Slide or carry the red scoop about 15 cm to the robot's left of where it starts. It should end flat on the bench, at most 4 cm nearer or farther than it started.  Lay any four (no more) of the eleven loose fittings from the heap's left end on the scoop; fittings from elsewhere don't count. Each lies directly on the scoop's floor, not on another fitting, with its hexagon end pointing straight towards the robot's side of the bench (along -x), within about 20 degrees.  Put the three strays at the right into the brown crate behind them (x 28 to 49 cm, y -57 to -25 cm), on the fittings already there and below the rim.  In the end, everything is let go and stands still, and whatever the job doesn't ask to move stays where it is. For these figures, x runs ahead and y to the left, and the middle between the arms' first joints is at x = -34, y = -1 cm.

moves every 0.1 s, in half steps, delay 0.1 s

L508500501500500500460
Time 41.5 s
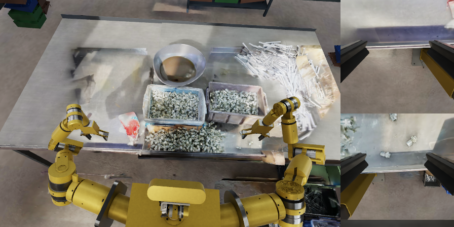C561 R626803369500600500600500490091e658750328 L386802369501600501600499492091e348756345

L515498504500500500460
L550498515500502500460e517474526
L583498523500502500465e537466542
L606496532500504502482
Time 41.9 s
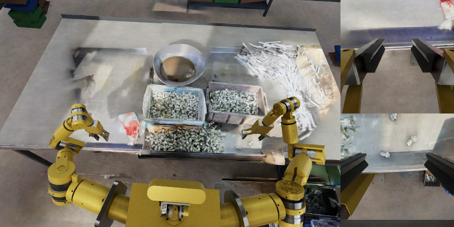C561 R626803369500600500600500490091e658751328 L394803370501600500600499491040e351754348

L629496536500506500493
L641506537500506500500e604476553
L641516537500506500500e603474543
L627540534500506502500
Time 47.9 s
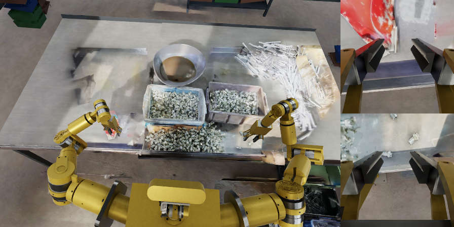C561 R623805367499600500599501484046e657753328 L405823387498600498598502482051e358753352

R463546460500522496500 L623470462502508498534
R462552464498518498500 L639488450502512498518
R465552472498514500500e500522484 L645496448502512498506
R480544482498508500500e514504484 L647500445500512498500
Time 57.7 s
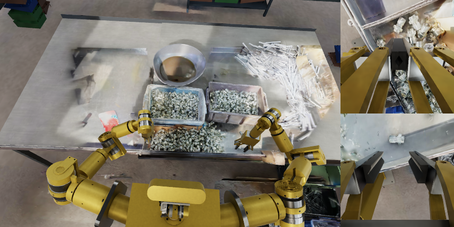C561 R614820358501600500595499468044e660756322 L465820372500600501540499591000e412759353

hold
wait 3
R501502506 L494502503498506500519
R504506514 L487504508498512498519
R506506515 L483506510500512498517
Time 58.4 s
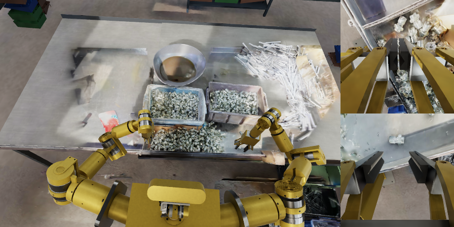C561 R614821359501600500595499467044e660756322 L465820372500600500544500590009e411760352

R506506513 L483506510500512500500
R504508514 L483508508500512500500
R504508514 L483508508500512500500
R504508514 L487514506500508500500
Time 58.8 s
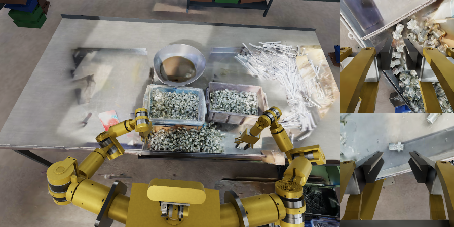C561 R615822362501600500594499467044e660756322 L462822374501600500552500585018e408760353

R504510514 L492516505
R503512510 L496518500
R500516504e508498495 L498516500
R500516500 L500514498
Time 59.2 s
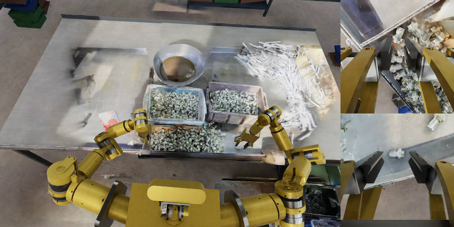C561 R616824365500600500595500467044e660756323 L461825375501600500554499584018e405761353

R504514500 L500510500
R502514500 L498508500
R500514498 L498508500
R500512498 L500510498
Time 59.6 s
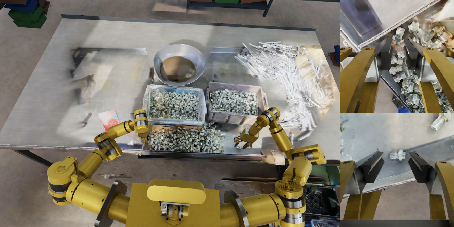C561 R616827365500600500595500467044e660756322 L461827375501600500554499584018e405762352

R500512498 L500508498
R500512498 L500508500
R500512498 L500510500
R500512500 L498512500
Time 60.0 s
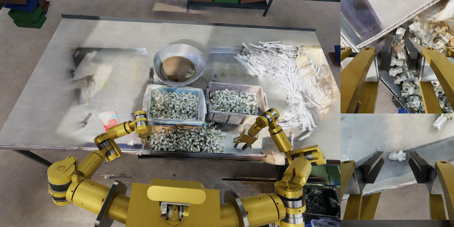C561 R616829365500600500594500467044e660757321 L461828374501600500554499584018e405763352

R500512500 L498512500
R500508498 L498506500
hold
hold
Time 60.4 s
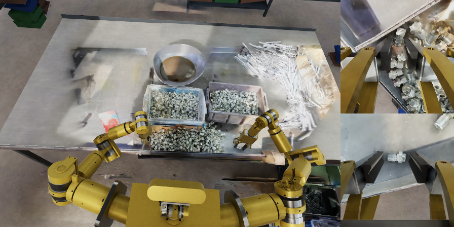C561 R616831365500600500594500467044e660758320 L461830375501600500554499584019e404764351

hold
hold
R500500500502500500460 L500500500500500500481
R500500500502500500460 L500500500500500500481
R500500500500500500467 L500502500500500500483
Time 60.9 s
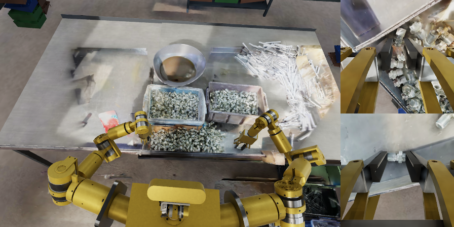C561 R616831365500600500595500468031e661758320 L461830375501600500554499584018e404764351

R500500500500500500471 L500502500500500500483
R500500500500500500471 L500500500500502500483
R500500500500500500471
R500492500 L500490498
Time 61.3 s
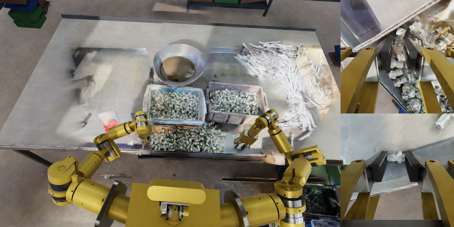C561 R616831365500600500595500467030e661758320 L461830375501600500555499584017e404764351

R500488500 L500480500
R500462504 L500452502
R500438504 L500428502
R505418524504498500490 L489438509500504500490
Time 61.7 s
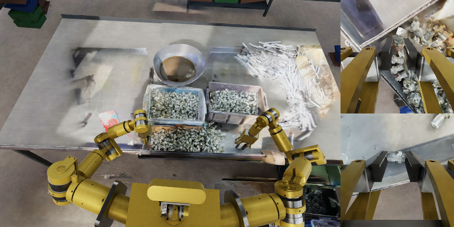C561 R616826364501600499595499467030e660756322 L460824374501600500555500583012e405762353

R511408541506498499490 L480456516500510500494
R520402570510496499490 L445478534502520500500
R528402591512492499490 L417492549502532500500
R500500500500500500490 L500500500500500500500
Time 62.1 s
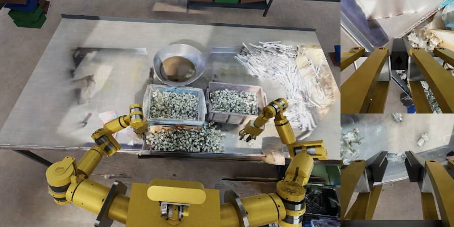C561 R620808374502600504596499471030e659748328 L452817378500600499566501575000e402757356

R500500500500500500490 L500500500500500500500
R513492509500494498490 L492498503500516498500
R504482518 L481500510
hold
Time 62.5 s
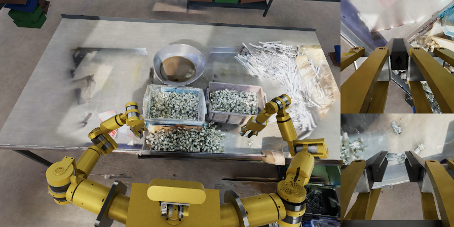C561 R621806377502600505596499472030e658745330 L449817380500600499569500573000e398757357

hold
hold
R503490508 L504498500500500500519
R504480514 L506498497500498500519
R513446549506496499490 L519498490500494500517
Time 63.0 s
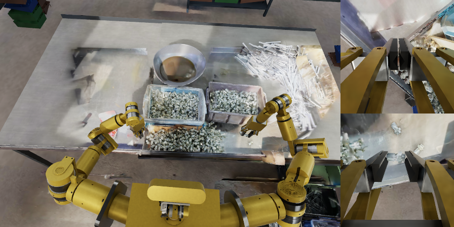C561 R621805377502600505596499472030e658743331 L450817380501600499568500573009e398757357

R525418580510492499490 L530498485500490500500
R534412609512490499490 L546498477500488500500
R538424625512490499490 L553498472500486500500
R539454631514490500490 L551498470502486500500
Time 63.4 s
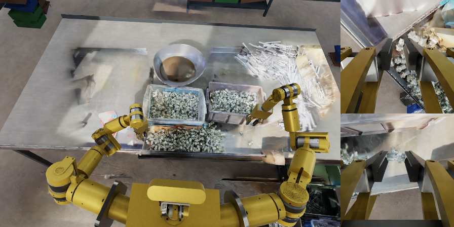C561 R628791395504599511598499479029e654734337 L457816376501600499561500579018e404757356

R536482629514490500490 L547500473502488500500
R540516624512490499490 L532504482500494500500
R536536623512490499490 L519506490500496500500
R529562599508492499490 L508514495
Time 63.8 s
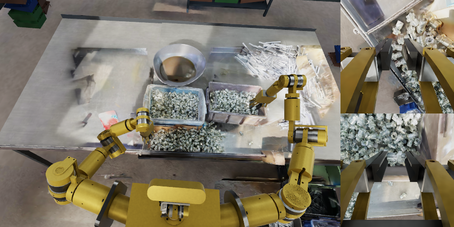C561 R638790423504598521599499487030e647725342 L465816372501600500555499583018e411757354

R521578580506494501490 L502522498
R507576545 L498518498
R496566515500500502490 L498510498
R496542504e498522498 L500504500
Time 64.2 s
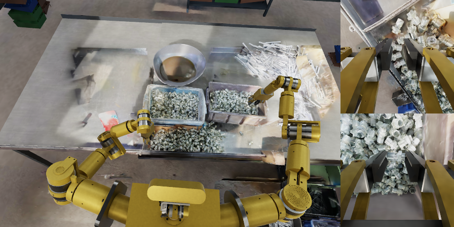C561 R643805437503597526600499491030e639722346 L465819371501600501554499584018e411759353

R500526496
R498510498
R502504500
hold
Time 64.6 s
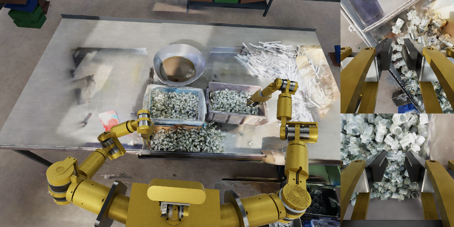C561 R643809437503597526600499491030e639725346 L465820371501600501554499584018e411759353

hold
hold
hold
L494504503500512500500
L489506507498522500500
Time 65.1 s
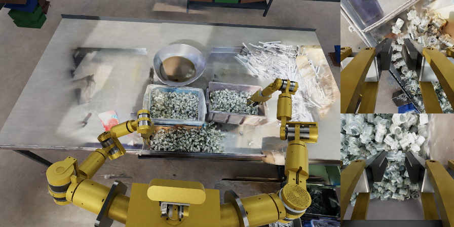C561 R643809437503597526600499491030e639725346 L465820372501600501556499583018e410759353

L483506510498522502500
L483506512500522502500
L483508510500522500500
L483510510500522500500
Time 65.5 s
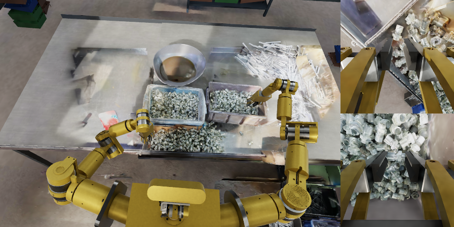C561 R643809437503597526600500491030e639725346 L462822373500600499569501572018e407759354

L487514508500516500500
L492516505500508500500
L496516502
L498516500
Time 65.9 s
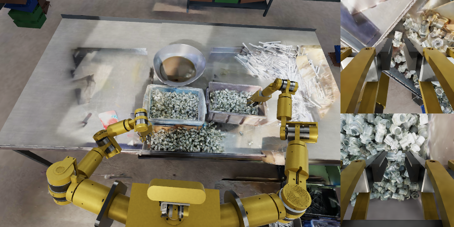C561 R643809437503597526600500491030e639725346 L460824375500600500576500564018e404759355

L498514498
L498512498
L500510498
L500508500
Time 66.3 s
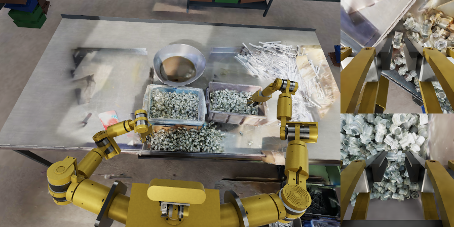C561 R643809437503597526600500491030e639725346 L460826375501600500577500564018e404760354

L500508500
L498508500
L498510498
L500510498
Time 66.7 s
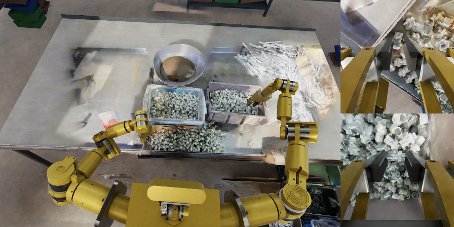C561 R643809437503597526600500491030e639725346 L461828375501600500577500564018e403761354

L500512498
L500512500
L500500500
L500500500500500500500
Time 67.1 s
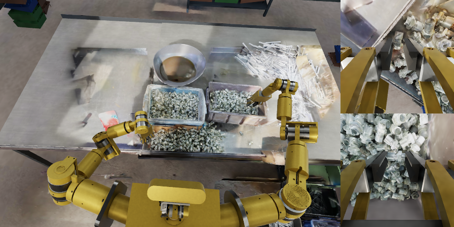C561 R643809437503597526600500491030e639725346 L461829375501600500577500564018e403761353

L502494498
hold
hold
hold
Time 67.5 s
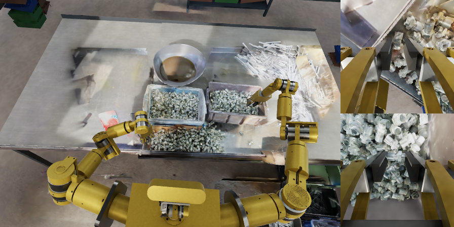C561 R643809437503597526600500491030e639725346 L461829375501600500577499564018e403761353

L500504500500486500500
L502506498500474500500
L502508498500480500500
L502508498500490500500
L500508498
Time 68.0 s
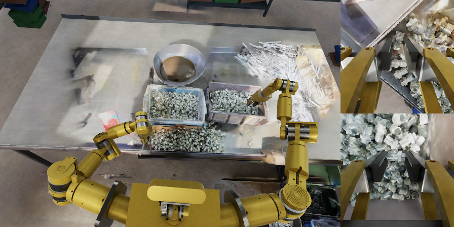C561 R643809437503597526600500491030e639725346 L461829375501600501568499573018e404762352

L500506498
L500504498
hold
hold
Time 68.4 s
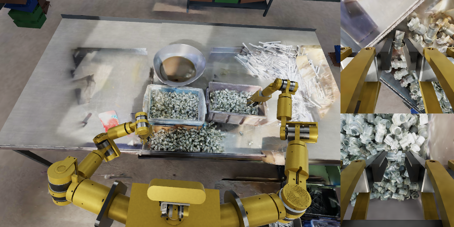C561 R643809437503597526600500491030e639725346 L461830374501600501567499574018e403763352

hold
L500500500500500500482
L500500500500500500482
L500500500500500500484
L500500500500500500484
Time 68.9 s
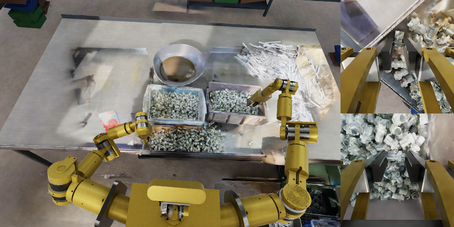C561 R643809437503597526600500491030e639725346 L461830374501600501567499574016e404763352

L500500500500500500484
L500488500
L500474500
L502444502
L500420504
L482438518500508500490
